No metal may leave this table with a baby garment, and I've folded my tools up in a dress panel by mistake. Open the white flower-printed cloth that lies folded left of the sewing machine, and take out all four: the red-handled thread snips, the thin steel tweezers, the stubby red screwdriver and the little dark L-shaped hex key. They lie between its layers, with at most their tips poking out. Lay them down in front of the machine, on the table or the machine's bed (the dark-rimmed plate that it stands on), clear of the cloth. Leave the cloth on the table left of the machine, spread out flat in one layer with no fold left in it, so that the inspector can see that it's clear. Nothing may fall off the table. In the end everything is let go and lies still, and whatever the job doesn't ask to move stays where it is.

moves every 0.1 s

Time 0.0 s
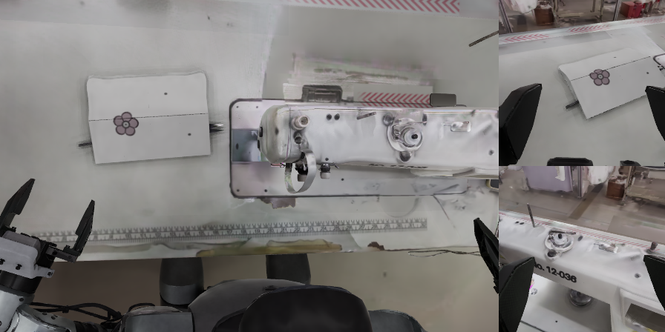C581 R596613241463528589593503538082e605628176 L458657242535525590593498464082e474666179

L500504504499502500479
L499509508499504501479
L499512511499505502488
L499513511498506502500e491493496
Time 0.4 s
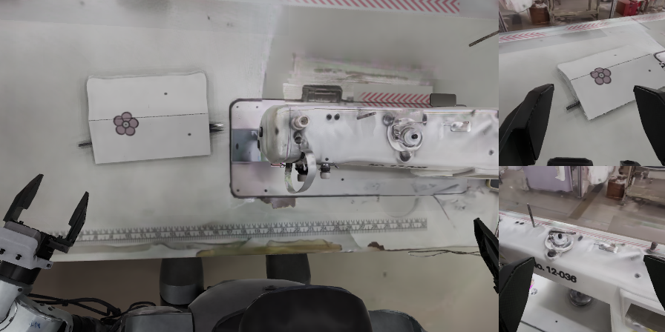C581 R596613241463528589593503538082e605628176 L458660245539526588592498461063e473666180

L500513511498506502500e488491494
L501512512498507501500
L501509510500505500500
L500509510499505501479
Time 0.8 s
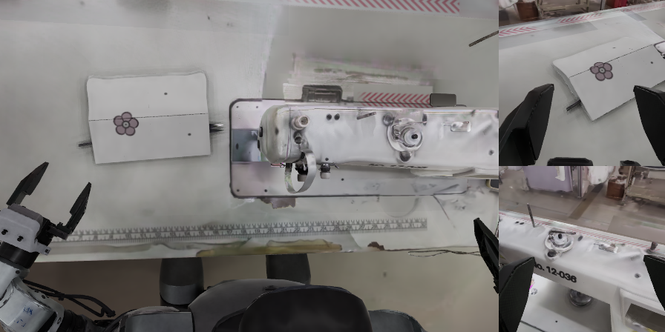C581 R596613241463528589593503538082e605628176 L458664248544529585589498454059e470664180

L499511510499505502479e490494501
L499512511499506503487e488493502
L499512511499506502500
L499512511499506501500
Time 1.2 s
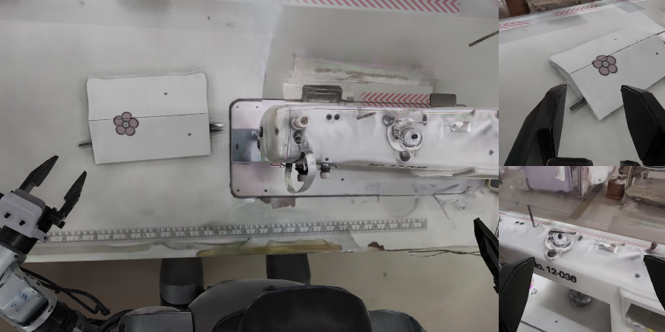C581 R596613241463528589593503538082e605628176 L458669252549531581586499449043e467663181

L499512512499506501500
L499510508499504501500
L499509508499504502478e490494504
L499509509499505502478e488492505
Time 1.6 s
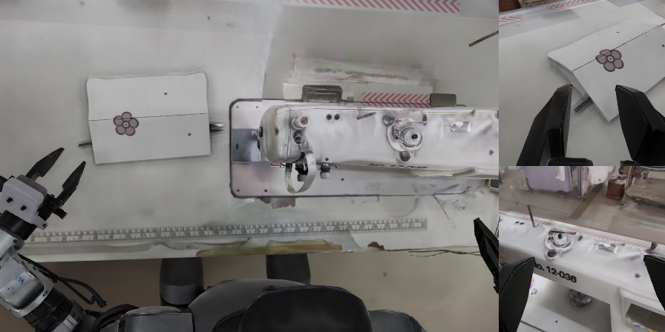C581 R596613241463528589593503538082e605628176 L458673255553534578583499444028e464662185

L499510512499506502488
L499511512499506501500
L499510511499506502500
L498510509499505502500
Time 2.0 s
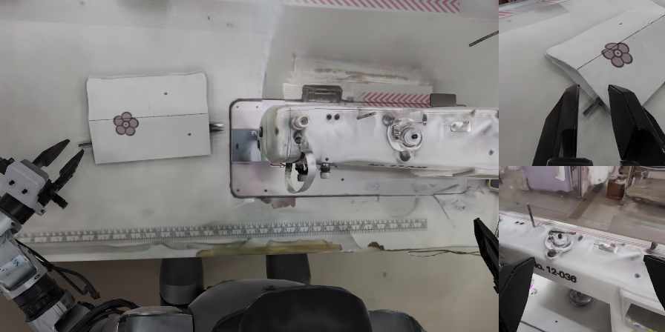C581 R596613241463528589593503538082e605628176 L457677259558536574579499439022e461661189

L498510508499504502500
L498505506500503501500e492493505
L499504505499503502479e491492504
L500502506500503501479
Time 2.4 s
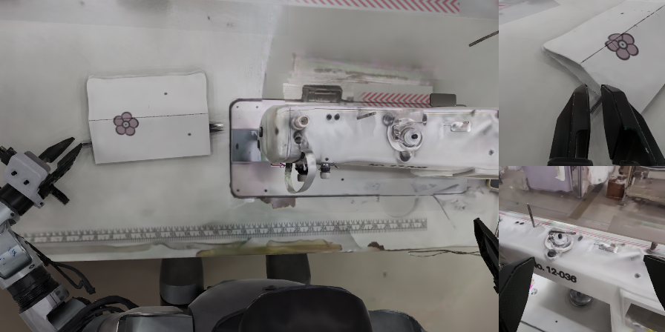C581 R596613241463528589593503538082e605628176 L457680261560538570576499435011e459659191

L499504507500503500490
L498503508501503501500
L498503506500503501500
L498503505500503501500e494494506
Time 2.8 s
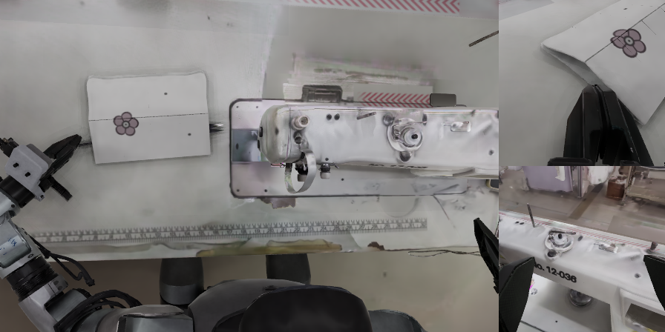C581 R596613241463528589593503538082e605628176 L457682263562538568575498433000e458659195

L498502505e493493505
L499500506501502501500
L499500506
L498499507502502501500
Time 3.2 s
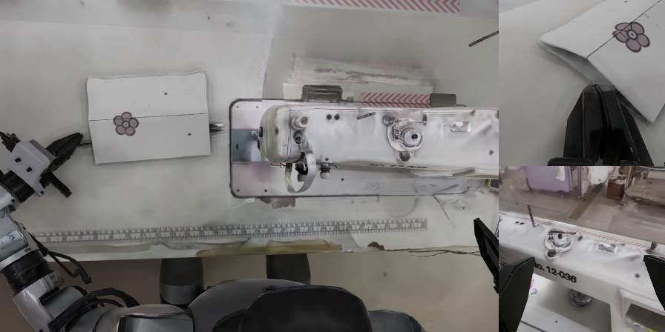C581 R596613241463528589593503538082e605628176 L457684264564540566573498431000e457658197

L498499506
L498500505501502502500
L498500505500502502500
L498500506501503502500e494493508
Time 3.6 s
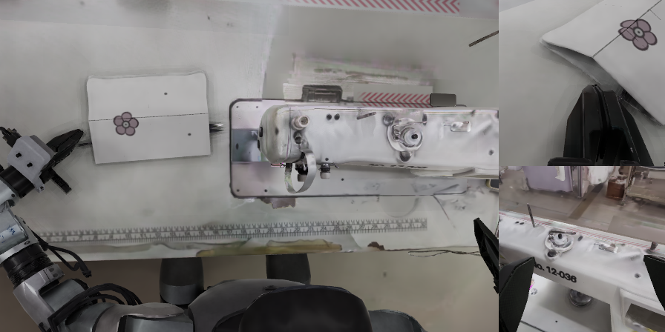C581 R596613241463528589593503538082e605628176 L457686265565541564571498430000e457658199

L498500505e494492508
L498500505501502500500
L499498506
L498496505
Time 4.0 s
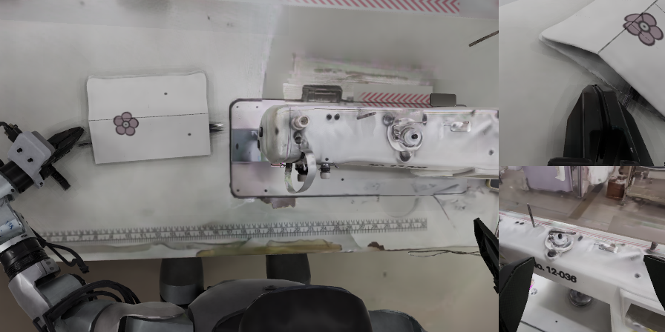C581 R596613241463528589593503538082e605628176 L457687266566541563570498428000e456656202

L498496503
L498495503
L498494503
L499495502
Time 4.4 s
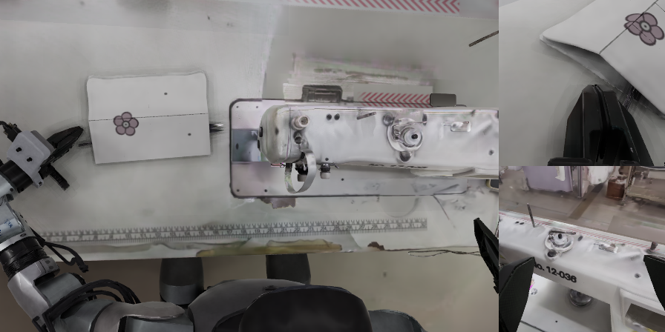C581 R596613241463528589593503538082e605628176 L457687267566541563569498428000e455656202

L500496502
L499497502
hold
hold
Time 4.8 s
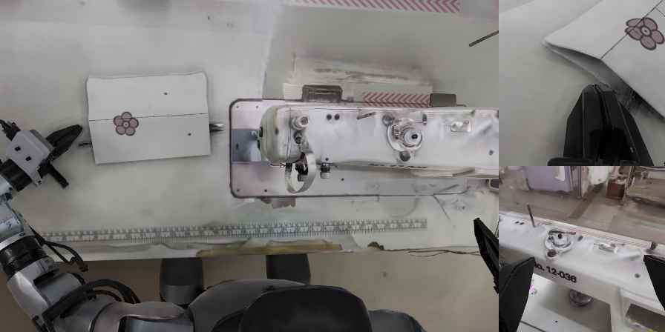C581 R596613241463528589593503538082e605628176 L457686267566541563569499428000e455656202

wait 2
L502501502
L504502504500501500500
L506503506
L507505505499502501500
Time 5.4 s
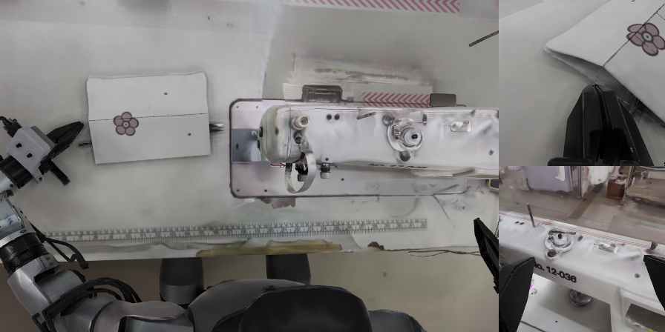C581 R596613241463528589593503538082e605628176 L457685269567540563569499428000e456656203

L507506504
L506506504
L506506503500501500500
L505505503
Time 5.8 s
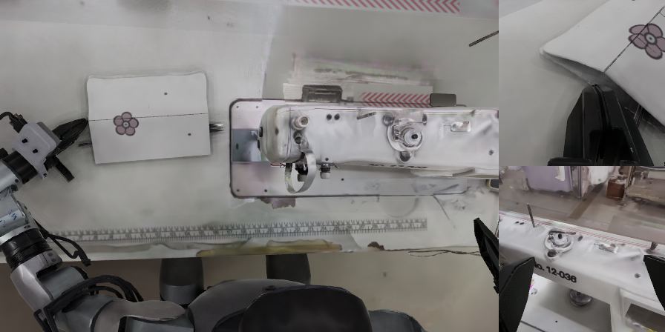C581 R596613241463528589593503538082e605628176 L459686270567540562568500427000e456656205

L505504503e498497503
L505503504e498496502
L506503504
L505504504
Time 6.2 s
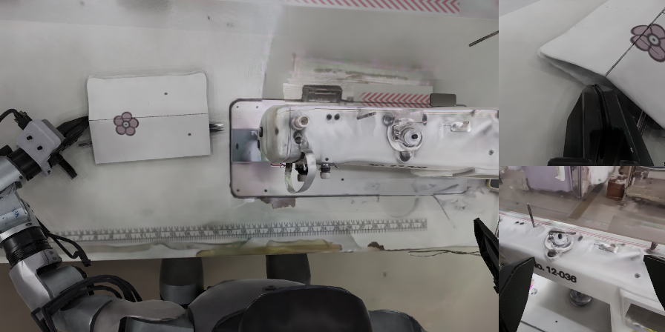C581 R596613241463528589593503538082e605628176 L460687271567541562568500426000e456656205

L505502505
L505502505
L505503504
L506503504
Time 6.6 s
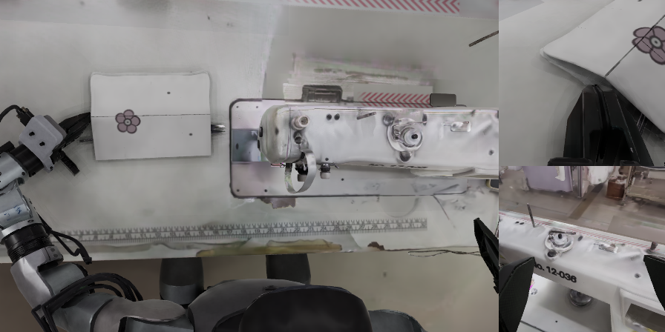C581 R596613241463528589593503538082e605628176 L461687273567540562568500427000e456656206

L505503502
L504502501
L503502501
L503502500
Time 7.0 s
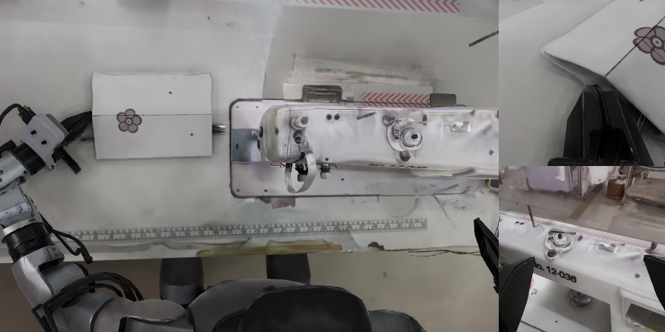C581 R596613241463528589593503538082e605628176 L462687273567540562568500427000e456656206

L503502500
L502502500
L502503500
L501502500
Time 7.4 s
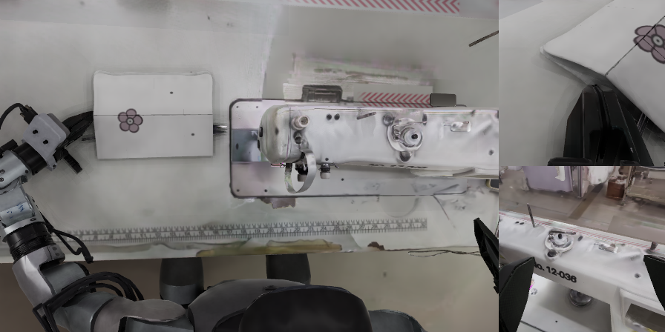C581 R596613241463528589593503538082e605628176 L462688273567541562568500426000e456656207

hold
hold
hold
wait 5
L500498501
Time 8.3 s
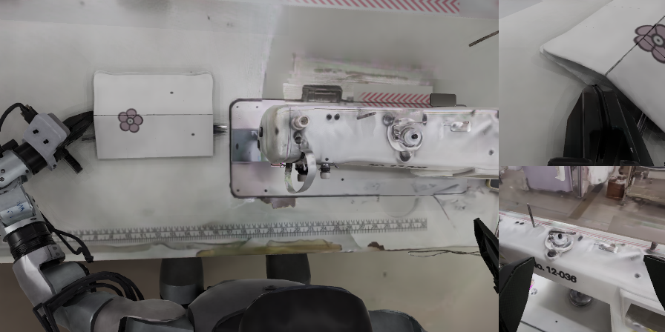C581 R596613241463528589593503538082e605628176 L462688273567541562568500426000e456656207

L500496503
L502496505
L504495506500500499500
L504497505
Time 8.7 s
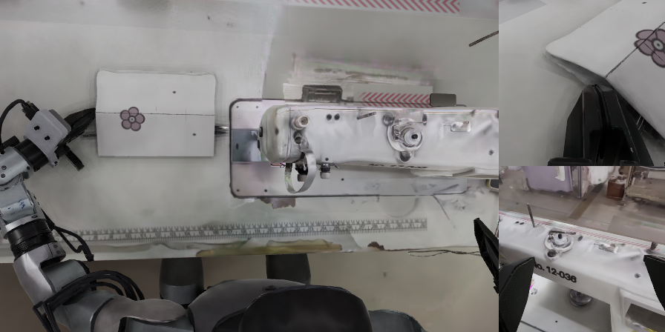C581 R596613241463528589593503538082e605628176 L463687275568540562568499426000e456656207

L504493503502500498500
L505488501504501496500
L506483498505501495500
L505482495504501495500
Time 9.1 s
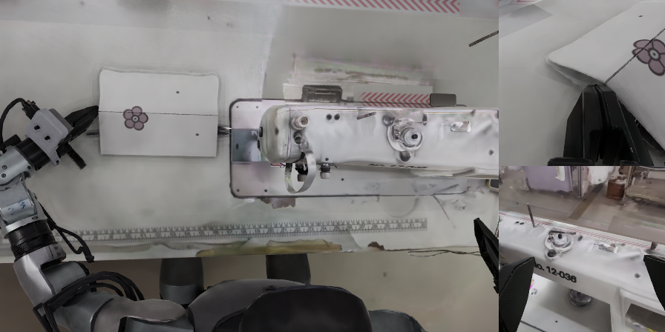C581 R596613241463528589593503538082e605628176 L465683275569536562567499426000e456656207

L504486496503501496500
L501491499
L499495500
L499497500
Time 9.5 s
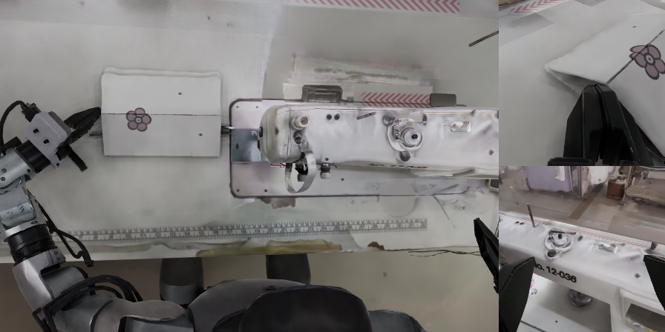C581 R596613241463528589593503538082e605628176 L466681274571533562567499425000e456656205

L499497500
L499498500
L499498499
hold
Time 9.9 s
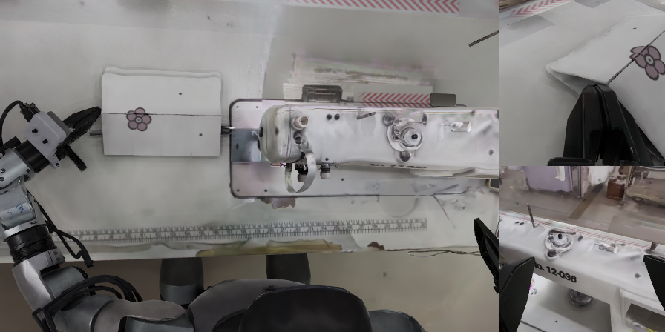C581 R596613241463528589593503538082e605628176 L466681274571532563567499425000e456656205

hold
hold
hold
hold
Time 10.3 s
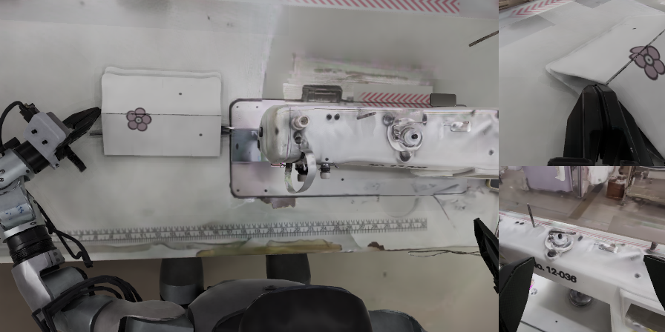C581 R596613241463528589593503538082e605628176 L466681274571532563567499425000e456656205

hold
hold
hold
hold
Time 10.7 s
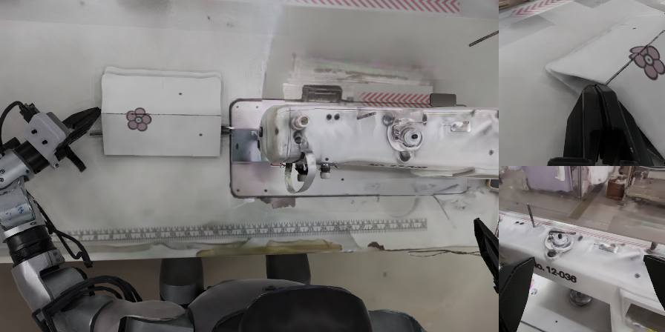C581 R596613241463528589593503538082e605628176 L466681274571532563567499425000e456656205

hold
hold
hold
hold
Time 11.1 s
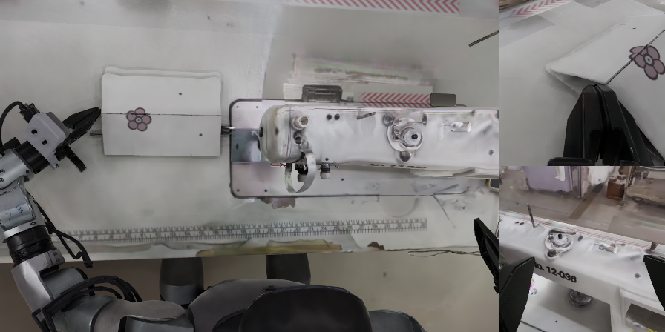C581 R596613241463528589593503538082e605628176 L466681274571532563567499425000e456656205

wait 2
L496498498497499498500
L493496497495498496500
L492495495493498495500
L493496495493498495500
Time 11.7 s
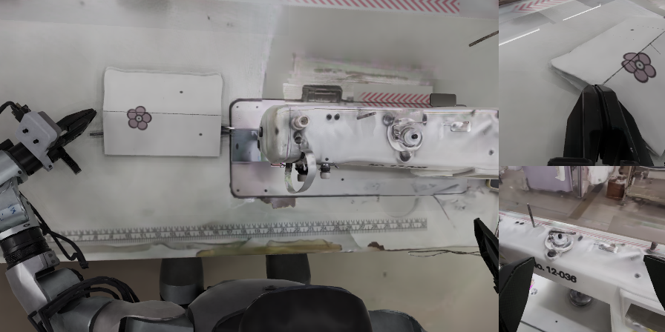C581 R596613241463528589593503538082e605628176 L463679273571534562568492427000e455654204

L493496495494498495500
L495497497496498496500
L498498498491496492514
L500499499486494489510
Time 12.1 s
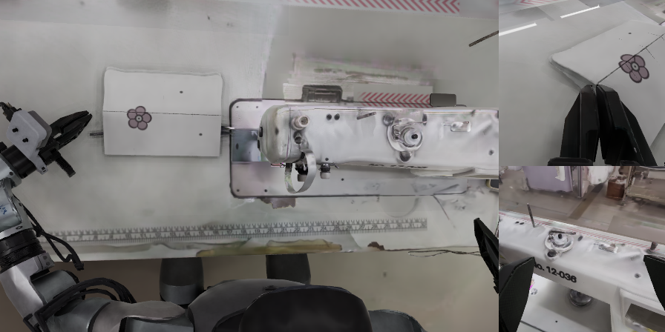C581 R596613241463528589593503538082e605628176 L462678272571534561569481430006e453653204

L503498499483494486518
L503498499482493486511
L504498499482493485517
L504497500482494485512
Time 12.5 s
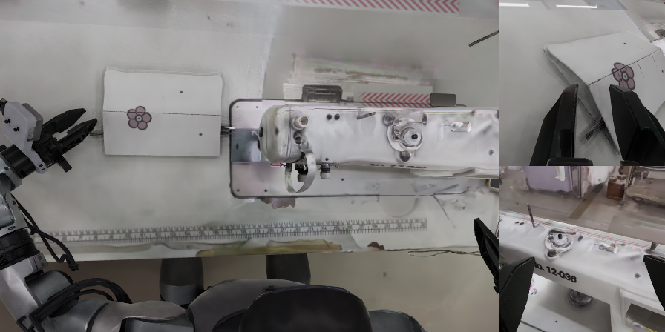C581 R596613241463528589593503538082e605628176 L463677271572535559569457442027e452650205

L504498500482494485517
L503499500481493485512
L503500499481493485517
L503499499481493485512
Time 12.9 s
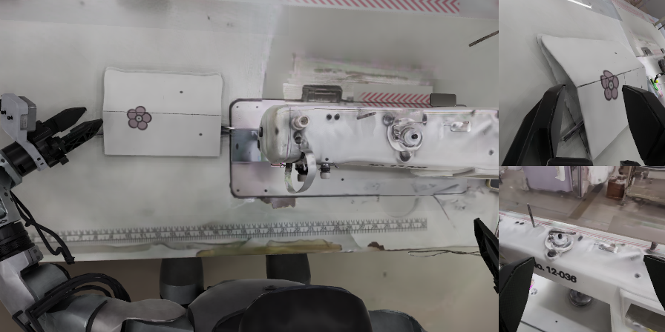C581 R596613241463528589593503538082e605628176 L464676271574535557564437456044e451648208

L503500498481493486517
L503500498481493486512
L503499498481494486517
L503499498481494485512
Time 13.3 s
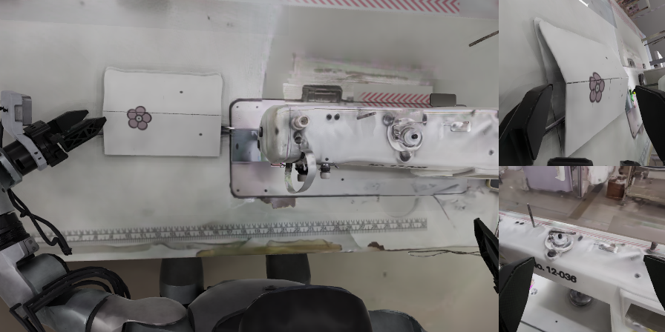C581 R596613241463528589593503538082e605628176 L466674271576535555554419478067e451646212

L503500498480493485517
L503500497480493485512
L502501498486496491507
L500503498493498496500
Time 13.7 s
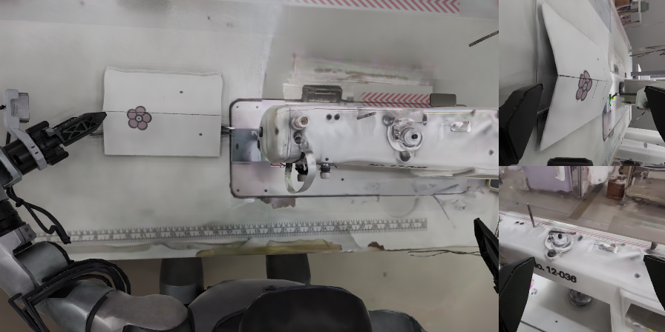C581 R596613241463528589593503538082e605628176 L466674271577535554543410496081e452644216

L500503499
hold
hold
hold
hold
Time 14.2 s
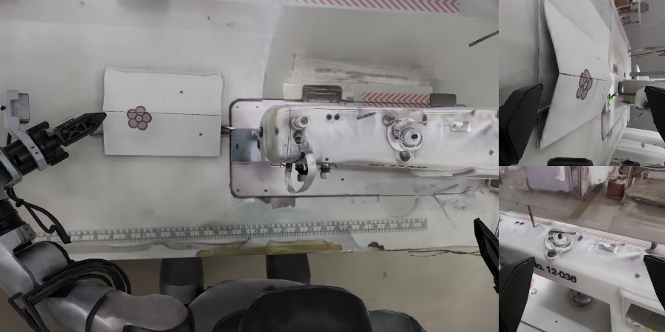C581 R596613241463528589593503538082e605628176 L466674270577535553542409498081e452644216

hold
hold
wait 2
L503500501
L505501502500501500500
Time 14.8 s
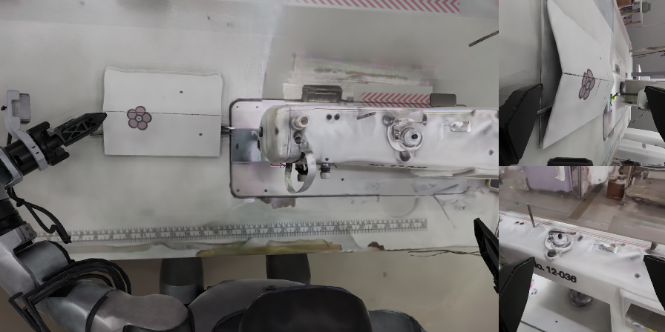C581 R596613241463528589593503538082e605628176 L467675271577535553543410499081e452644216

L507500503500502499500
L507500503
L506501502499502500500
L505502502
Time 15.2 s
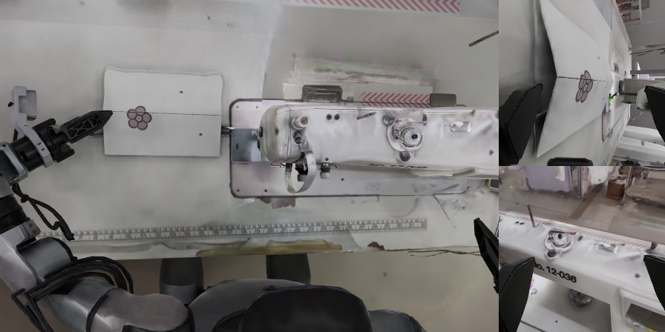C581 R596613241463528589593503538082e605628176 L469675272578535552542409498081e453645217

L504500502
L504501502
L504500502
L505499503
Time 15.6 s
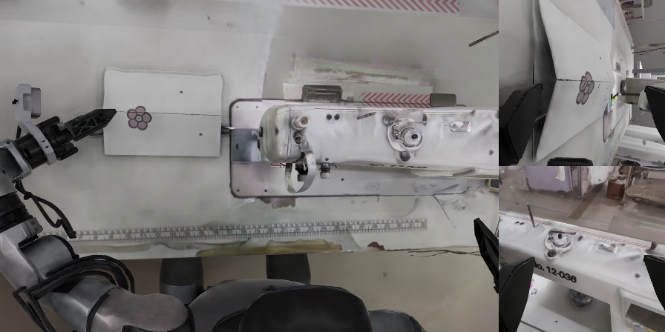C581 R596613241463528589593503538082e605628176 L470676272578536551543410499081e453645218

L506498504
L506497504e499496501
L506496504e498496500
L506497504
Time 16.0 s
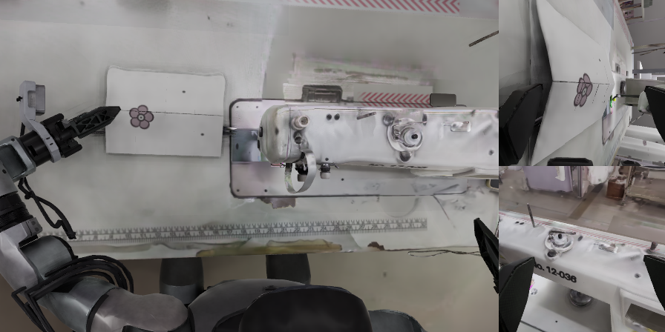C581 R596613241463528589593503538082e605628176 L471675273578536551543410498081e453645218

L506499503
L504498502
L503497502
L502497501
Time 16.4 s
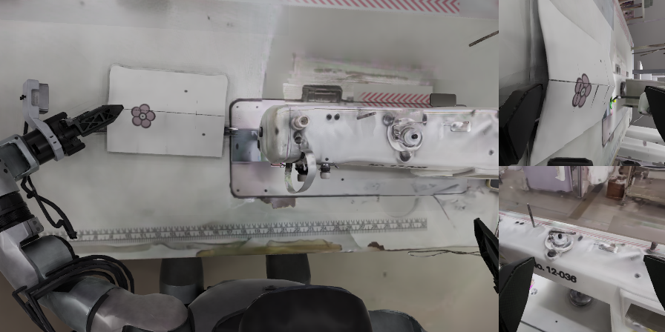C581 R596613241463528589593503538082e605628176 L472675274578536551543410498081e453645218

L502498501
L501498500
L501498500
hold
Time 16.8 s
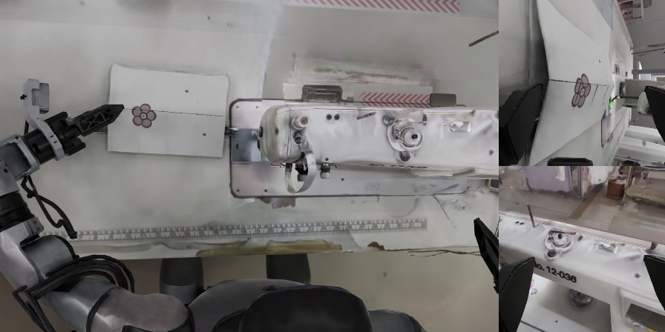C581 R596613241463528589593503538082e605628176 L473675274578536551543410498081e453645218

hold
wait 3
L500498499500500499500
L500495499501500498500
L500491497502501497500
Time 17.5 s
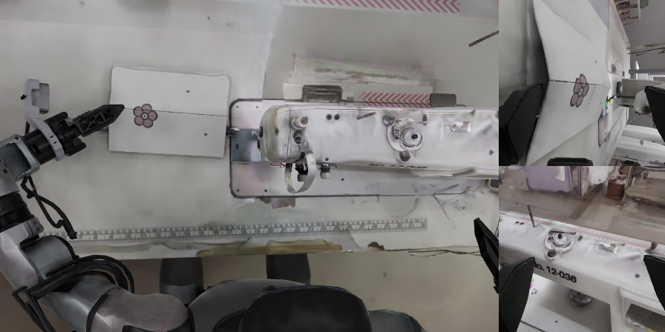C581 R596613241463528589593503538082e605628176 L473674274579534551541409497081e453645217

L499489495503501496500
L499488494503501496500
L499489494503501496500
L499489494503502497500
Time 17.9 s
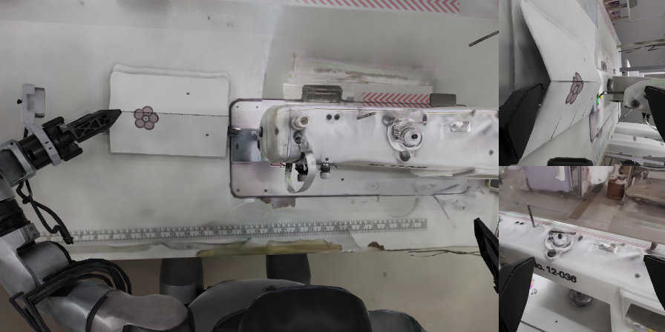C581 R596613241463528589593503538082e605628176 L473671272581529551537407494081e452645216

L499489494503502497500
L499488491503501497500
L499486488503501496500e493491486
L499488492503501497500e494491489
